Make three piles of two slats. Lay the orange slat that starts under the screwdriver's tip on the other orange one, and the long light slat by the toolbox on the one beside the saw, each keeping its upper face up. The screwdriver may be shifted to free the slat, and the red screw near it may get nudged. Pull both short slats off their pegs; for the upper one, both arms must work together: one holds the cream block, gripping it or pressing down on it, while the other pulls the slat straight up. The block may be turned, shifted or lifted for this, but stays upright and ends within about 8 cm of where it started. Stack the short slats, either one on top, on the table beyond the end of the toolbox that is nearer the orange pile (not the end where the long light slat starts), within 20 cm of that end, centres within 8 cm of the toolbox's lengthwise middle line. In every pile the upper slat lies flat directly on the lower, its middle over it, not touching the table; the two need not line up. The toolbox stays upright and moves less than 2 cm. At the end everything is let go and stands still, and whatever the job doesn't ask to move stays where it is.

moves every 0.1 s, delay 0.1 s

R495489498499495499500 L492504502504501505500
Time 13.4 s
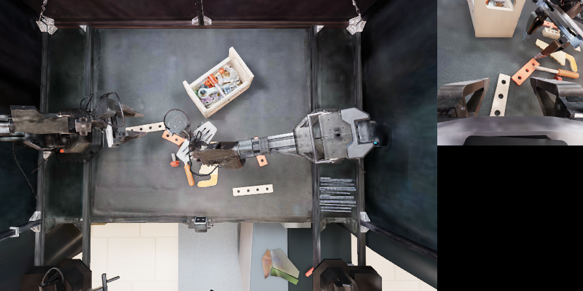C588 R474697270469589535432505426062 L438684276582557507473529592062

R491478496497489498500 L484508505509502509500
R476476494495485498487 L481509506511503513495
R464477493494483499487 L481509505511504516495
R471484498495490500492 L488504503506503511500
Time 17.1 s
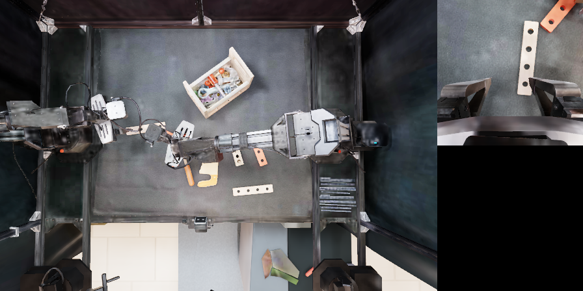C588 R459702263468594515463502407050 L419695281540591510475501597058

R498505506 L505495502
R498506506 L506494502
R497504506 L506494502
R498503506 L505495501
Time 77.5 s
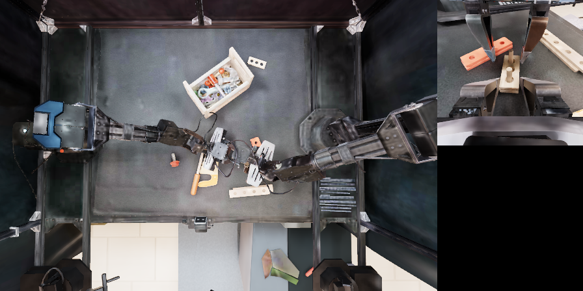C588 R525702247468593515462501407044 L519703247582548470534501594027

R499497493
R498497493
R498497493
R498497494
R499497494
R499497493
R498497493
R498497493
R498497493
R498497494
R498497493
R498497494
R498497495
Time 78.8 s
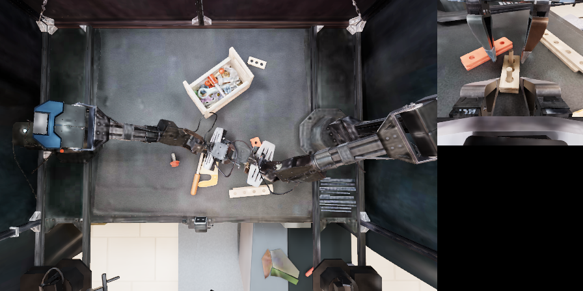C588 R525702247467593514463501407044 L519703247582548470534501594027

R498497495
R498497495
R498497495
R498497496
R498497496
R497497496
R498497496
R498497497
R498497497
R497497496
R497497497
R496492496
R495489495
R494486494
R492483493499499503500
R493486493498499503500
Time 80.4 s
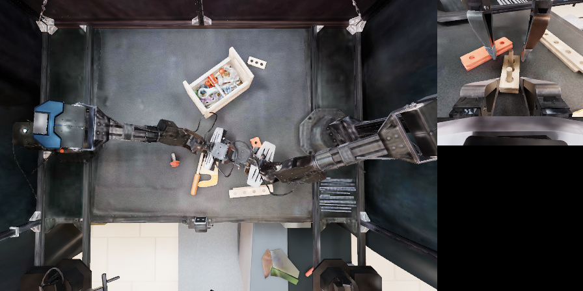C588 R526700246468594515462502407044 L519703247582548470534501594027

R494489494498499502500
R495495495
R494498496
R494500495
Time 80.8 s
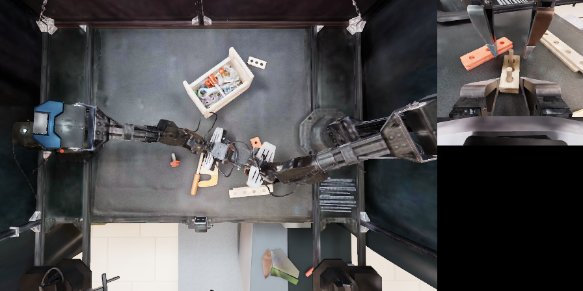C588 R525699246468594514463501407044 L519703247582548470534501594027

R495502497
R496501498
R497500498
R498499498
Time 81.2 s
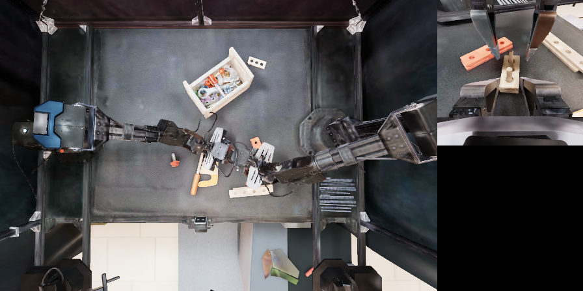C588 R524700245467593513463500407044 L519703247582548470534501594027

R498498498
R498498498
R498498498
R498498498
R498498498
R498498498
R498498498
R498498498
R498499498
R498498499
R498500498
R499503499
R498502499500499501494
R499501499500499501494
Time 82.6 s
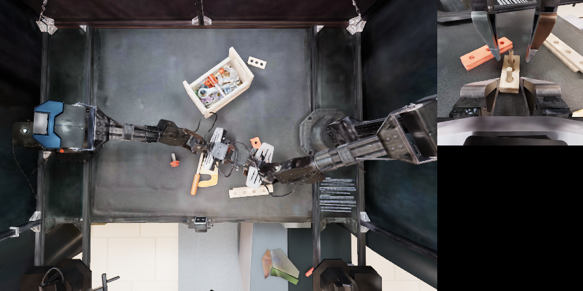C588 R524700245467593513463500407043 L519703247582548470534501594027

hold
hold
R502501500
R502501500
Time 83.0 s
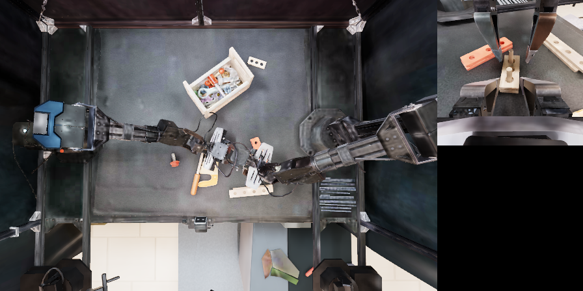C588 R523700245466593513464500407039 L519703247582548470534501594027

R501501499500500499475
R501501500500500499475
R501500499500500500485
R500500499500500500488 L500500503
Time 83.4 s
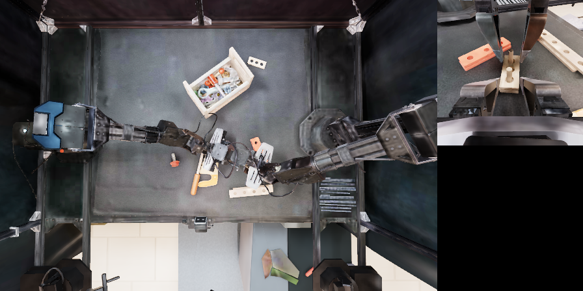C588 R524701245466593513464500407027 L519703247582548470534501594027

R501501499500500500488 L500500503
R500500499500500500488 L501499502
L501499502
L500500502
L500500502
L500500502
L500500502
L500500502
R501497499 L500500502
R501494499 L500500503
R499487499 L500500502
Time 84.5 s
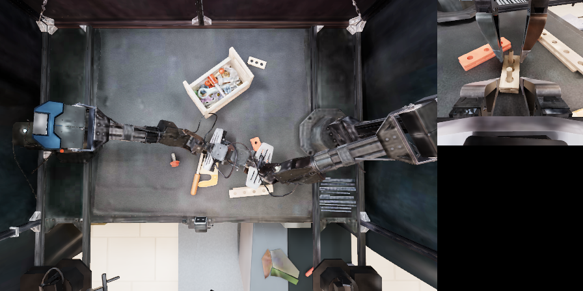C588 R524700245466593514463500407027 L519703247582548470534501594027

R499483499 L500500502
R499477498
R498473499 L499503502
R497468498 L498506501
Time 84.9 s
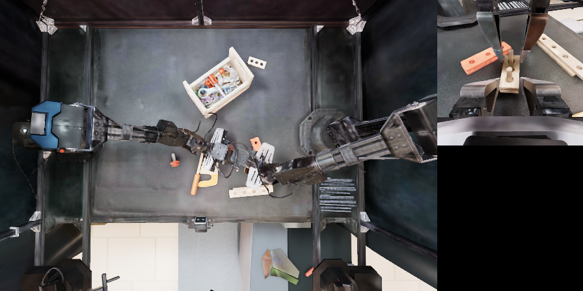C588 R524697245468594514463502407027 L520700247583546470534501594027

R495465498499500503490 L497511501
R494471497498500503490 L496515501501500504490
R494480497498499503489 L496515501501500504490
R495490498 L501502500
